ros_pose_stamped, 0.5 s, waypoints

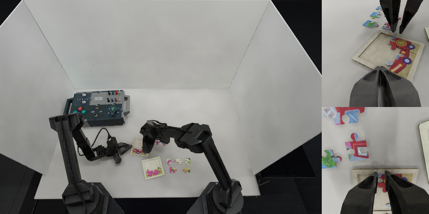R 300 41 26, -1 0 -100, -99 12 1, 9. L 298 150 13, 37 -85 -37, -92 -39 0, 0. Camera -109 -4 1018, 56 -2 -83, -2 -100 2
right_pose: {position: {x: 0.2997, y: 0.0410, z: 0.0264}, orientation: {x: 0.662, y: -0.750, z: -0.004, w: 0.006}}
right_gripper: {position: 0.0086}
left_pose: {position: {x: 0.2984, y: 0.1503, z: 0.0133}, orientation: {x: 0.690, y: -0.457, z: 0.469, w: 0.308}}
left_gripper: {position: 0.0000}

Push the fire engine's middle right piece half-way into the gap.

right_pose: {position: {x: 0.3008, y: 0.0577, z: 0.0156}, orientation: {x: 0.662, y: -0.750, z: -0.004, w: 0.003}}
right_gripper: {position: 0.0080}
left_pose: {position: {x: 0.2928, y: 0.1509, z: 0.0018}, orientation: {x: 0.703, y: -0.459, z: 0.450, w: 0.304}}
